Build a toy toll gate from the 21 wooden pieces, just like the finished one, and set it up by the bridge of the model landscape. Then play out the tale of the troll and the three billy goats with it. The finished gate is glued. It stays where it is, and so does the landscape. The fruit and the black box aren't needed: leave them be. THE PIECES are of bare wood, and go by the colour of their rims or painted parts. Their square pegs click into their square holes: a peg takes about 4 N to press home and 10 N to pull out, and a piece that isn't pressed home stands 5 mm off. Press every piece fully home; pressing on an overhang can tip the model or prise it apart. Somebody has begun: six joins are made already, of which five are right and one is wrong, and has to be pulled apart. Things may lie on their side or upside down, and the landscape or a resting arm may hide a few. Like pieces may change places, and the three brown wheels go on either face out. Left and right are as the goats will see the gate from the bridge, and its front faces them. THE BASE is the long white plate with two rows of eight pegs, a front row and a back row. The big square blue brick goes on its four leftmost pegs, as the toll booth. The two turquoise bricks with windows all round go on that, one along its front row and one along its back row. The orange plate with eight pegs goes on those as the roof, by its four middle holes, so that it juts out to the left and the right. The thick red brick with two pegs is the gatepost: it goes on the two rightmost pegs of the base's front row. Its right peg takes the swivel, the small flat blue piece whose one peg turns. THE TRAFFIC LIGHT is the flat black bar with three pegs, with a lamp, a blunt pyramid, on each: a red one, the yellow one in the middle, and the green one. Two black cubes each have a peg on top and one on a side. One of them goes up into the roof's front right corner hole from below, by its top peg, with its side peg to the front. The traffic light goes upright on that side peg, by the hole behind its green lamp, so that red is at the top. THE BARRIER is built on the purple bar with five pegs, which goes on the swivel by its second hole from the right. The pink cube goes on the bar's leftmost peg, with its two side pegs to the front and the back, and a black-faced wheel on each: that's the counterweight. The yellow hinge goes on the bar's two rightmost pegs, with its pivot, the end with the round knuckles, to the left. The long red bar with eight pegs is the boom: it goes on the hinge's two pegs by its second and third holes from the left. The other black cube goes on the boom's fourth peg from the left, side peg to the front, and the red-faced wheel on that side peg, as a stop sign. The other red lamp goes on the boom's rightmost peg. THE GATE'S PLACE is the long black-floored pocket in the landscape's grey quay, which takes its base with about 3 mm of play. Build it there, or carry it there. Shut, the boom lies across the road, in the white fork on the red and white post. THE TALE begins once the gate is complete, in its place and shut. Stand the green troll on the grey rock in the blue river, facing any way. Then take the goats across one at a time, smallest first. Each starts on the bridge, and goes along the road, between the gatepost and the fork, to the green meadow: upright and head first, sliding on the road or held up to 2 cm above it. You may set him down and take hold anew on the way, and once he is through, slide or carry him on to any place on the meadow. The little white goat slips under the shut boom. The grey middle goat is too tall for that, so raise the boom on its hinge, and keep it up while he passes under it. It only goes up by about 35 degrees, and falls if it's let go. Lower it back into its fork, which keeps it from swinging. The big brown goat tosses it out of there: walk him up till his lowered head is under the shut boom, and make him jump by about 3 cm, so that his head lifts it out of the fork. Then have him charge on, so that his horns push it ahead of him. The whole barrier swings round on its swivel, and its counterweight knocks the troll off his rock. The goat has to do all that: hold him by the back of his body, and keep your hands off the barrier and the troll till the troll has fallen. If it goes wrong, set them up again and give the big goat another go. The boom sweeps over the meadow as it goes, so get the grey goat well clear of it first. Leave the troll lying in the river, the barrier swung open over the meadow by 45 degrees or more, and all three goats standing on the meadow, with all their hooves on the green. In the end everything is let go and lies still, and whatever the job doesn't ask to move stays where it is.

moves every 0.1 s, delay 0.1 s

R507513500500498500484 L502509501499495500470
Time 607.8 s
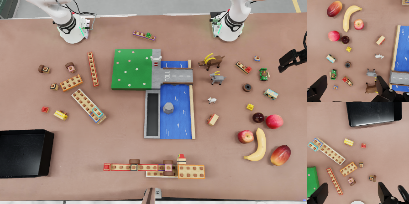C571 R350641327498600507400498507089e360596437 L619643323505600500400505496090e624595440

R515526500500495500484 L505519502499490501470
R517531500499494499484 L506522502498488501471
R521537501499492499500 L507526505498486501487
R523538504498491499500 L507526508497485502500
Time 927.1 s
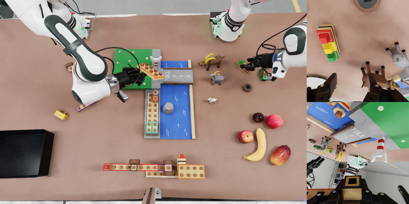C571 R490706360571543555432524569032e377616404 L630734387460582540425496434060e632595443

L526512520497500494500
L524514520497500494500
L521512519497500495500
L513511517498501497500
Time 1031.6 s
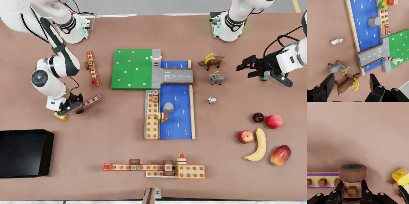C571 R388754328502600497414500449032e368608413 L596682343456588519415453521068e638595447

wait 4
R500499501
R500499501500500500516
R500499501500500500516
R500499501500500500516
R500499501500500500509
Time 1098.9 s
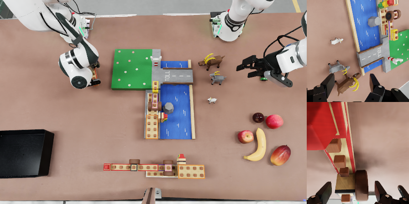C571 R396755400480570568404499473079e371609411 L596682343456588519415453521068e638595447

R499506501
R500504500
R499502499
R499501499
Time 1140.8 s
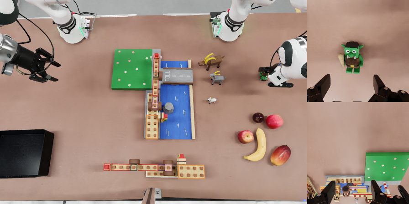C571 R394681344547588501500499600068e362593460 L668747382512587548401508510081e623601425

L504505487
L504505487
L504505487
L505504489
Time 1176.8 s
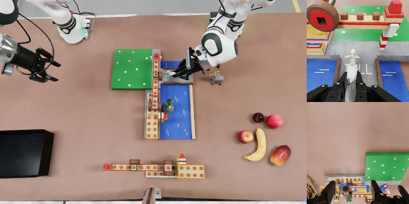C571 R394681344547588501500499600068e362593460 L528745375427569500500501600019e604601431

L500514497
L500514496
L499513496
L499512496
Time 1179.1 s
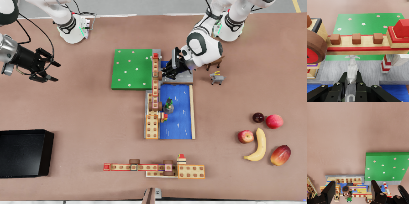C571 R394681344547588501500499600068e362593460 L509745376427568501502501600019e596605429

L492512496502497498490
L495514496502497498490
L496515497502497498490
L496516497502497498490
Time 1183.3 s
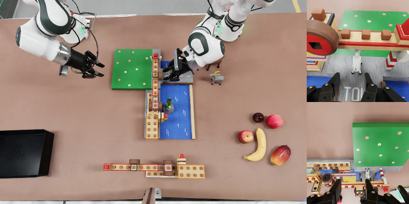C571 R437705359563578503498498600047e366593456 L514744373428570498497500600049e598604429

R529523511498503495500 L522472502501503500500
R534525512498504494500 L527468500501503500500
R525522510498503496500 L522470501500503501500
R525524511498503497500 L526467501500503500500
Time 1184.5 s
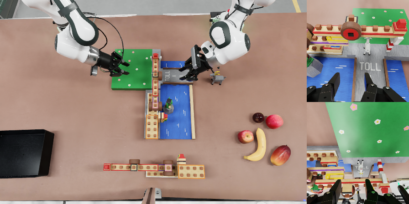C571 R466721370574567502498499600047e375596442 L536727364434575499498500600049e614595442

R528526505499504498500 L532468500501502498500
R533528507498504497500 L536466497501502497500
R524524506499504499500 L528471500501502498500
R524525506499503500500 L529470500501502498500
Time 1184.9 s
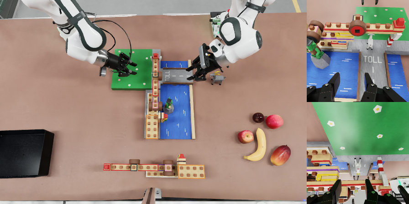C571 R476727373578563502498499600047e379599435 L545720361436577498498500600049e619594447

R523525504499504500500 L531470500501503497500
R527526504498504500500 L536468497501503496500
R519522504499504501500e520511488 L529472499501502497500
R517523503499503502500e520512488 L529470496501502497500
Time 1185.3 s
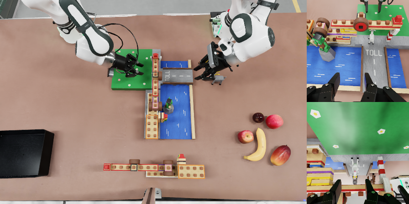C571 R486733376580560502499499600047e385603428 L555713358439579499498500600049e624593453

R515523500499503502500 L530469495501502497500
R516523498498503502500 L535466492501502496500
R510520497499504502500 L527472494501502497500
R503516496499504503500 L529471494501502497500
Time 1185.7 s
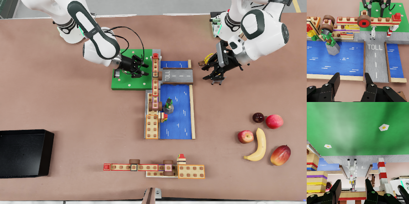C571 R492736376581559502498499600047e389606424 L563707355441581499498500600049e626593456

R497511497499504503500 L531471494501502496500
R494507497499504503500 L536468492501502495500e514501513
R493505498498504503500 L529472494501502496500e513501511
R492505500498503504500 L530471494501501496500
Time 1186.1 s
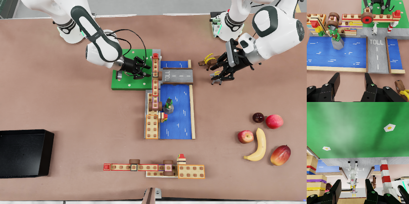C571 R493739375581559502499499600047e391608422 L571701351444583499498500600049e628593458

R493504501499502503500 L530471494501502496500
R495502502 L534468493501502495500
R496500502 L527474495501502496500
R497499501 L529474495501501496500
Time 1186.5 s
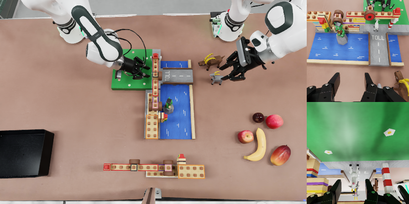C571 R493740375579561499501500600047e392608423 L580694348446584499499500600049e630593460

R497499501 L529476496501501496500
R497498502 L529476496501501495500
R498498502 L527478497501501496500
R498498502 L524480498502501496500
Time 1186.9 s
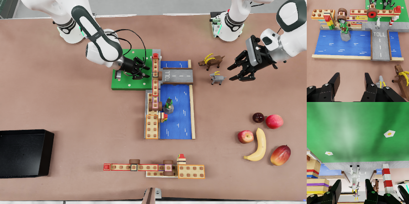C571 R492740375579561499502500600047e392608423 L586689345448585498498501600049e631593460

R499497502 L521483500502502496500
R499497501 L519486501502502496500
R500497501 L517488501502501496500
R500497501 L516490501502501497500
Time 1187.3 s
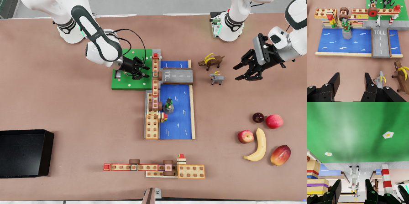C571 R492740375579561499501500600047e391608423 L591685343449586499499501600049e631593460

L515490501502501497500
L515491501502501496500
L515491501502502496500
L513493502502502496500
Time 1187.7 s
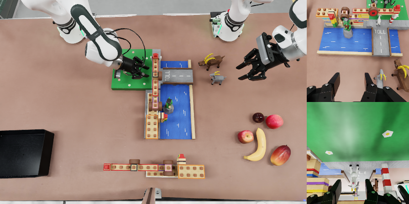C571 R491740375579561499501500600047e391608423 L593683342449586498499501600049e632593460

L511495502502501497500
L510497503502501497500
L509498503502501497500
L509498503502501497500
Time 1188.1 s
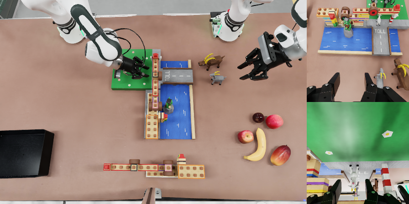C571 R491740376579561499501500600047e391608423 L594682342450586498499501600049e632593460

L508498503502501497500
L507497502
L504497501
hold
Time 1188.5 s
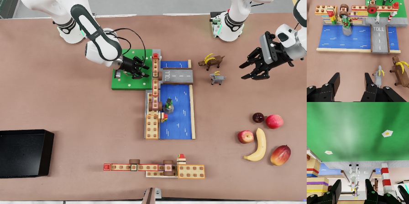C571 R492740376579561499501500600047e391608423 L596682343451587500499500600049e632593460

hold
L498501500
L498501500
L498501500
hold
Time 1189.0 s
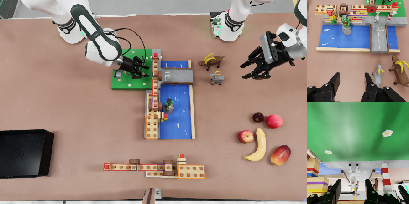C571 R492740376579561499501500600047e391608423 L596681343452588500500499600049e632593460

hold
hold
hold
R507505499500501500500
R514509498500502500500
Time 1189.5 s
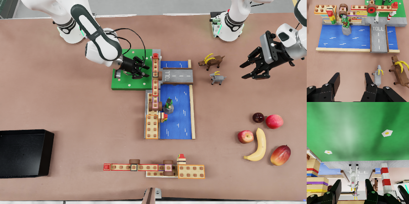C571 R492740376579561499501500600047e391608423 L596681343452588501500499600049e632593460

R520513497500503500500
R524517495499503501500
R520517494498502502500
R518519493498501503500
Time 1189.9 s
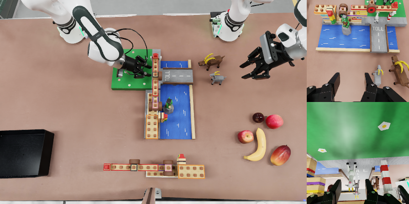C571 R496740377580559498504498600047e393609422 L596681343452588501500499600049e632593460

R516518492498500503500
R515517491498500503500
R514516491497500503500
R513516492497500503500
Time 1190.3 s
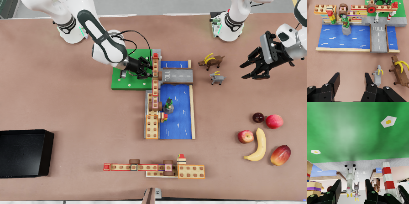C571 R499743377580560498504497600047e396612420 L596681343452588501500499600049e632593460

R510514493497500503500
R509513493497501502500
R509513493497501502500
R508513493497500503500
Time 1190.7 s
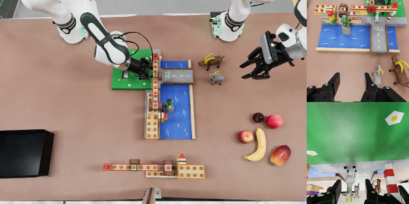C571 R502745377580559498505497600047e397613419 L596681343452588501500499600049e632593460

R507512493497500503500
R505511493497500503500
R504510493497500503500
R503509493497500503500
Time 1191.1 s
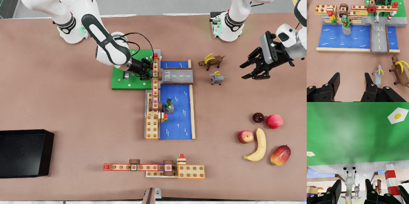C571 R503746377580559498505497600047e398614418 L596681343452588500499499600049e632593460

R503509493497500503500
R503507494498500502500
R502506496
R501504497
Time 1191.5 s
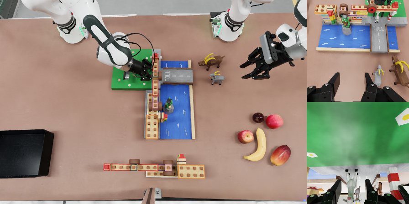C571 R504747375579561497505499600047e399616418 L596681343452588500499499600049e632593460

R500501498
hold
R499498500
R499498501
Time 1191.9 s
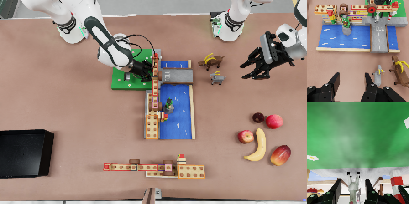C571 R504748375579561496505500600047e400617417 L596681343452588500499499600049e632593460

R499498501
R499498501
R499498501
R499498501
R499498501
R499498501
R499498501500500500460
R499498501500500500460
R499498501500500500460
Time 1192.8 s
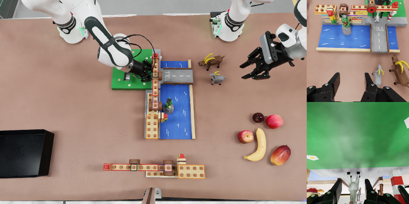C571 R504748375579561496505500600037e400617417 L596682343452588500499499600049e632593460

R499498501500500500471
R499498501500500500482
R499498501500500500482
R499498501500500500482
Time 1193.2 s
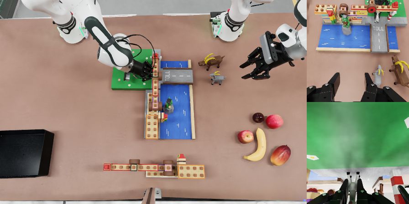C571 R504748374579561496505500600018e400616417 L596682343452588500499499600049e632593460

R498499501
R498500502
R498500502
hold
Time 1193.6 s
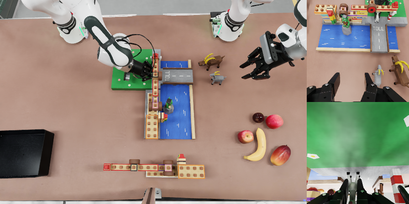C571 R504748375579561496505500600018e400616417 L596682343452588500499499600049e632593460

hold
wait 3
R500496500
R500493501501498501490
R499493501
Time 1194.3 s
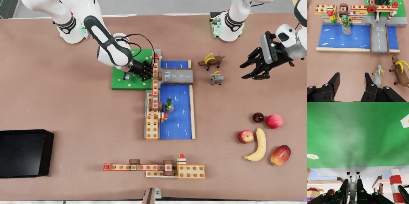C571 R503747375579561496505500600018e399616417 L596682343452588500499499600049e632593460

R499495501
R488497502
R477500503
R463501503
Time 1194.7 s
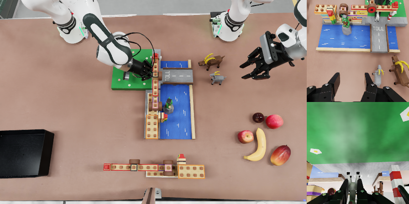C571 R502746375579562496505500600018e398614419 L596682343452588500499499600049e632593460

R454499503
R458497503
R459495511500495498490
R460495520500491498490
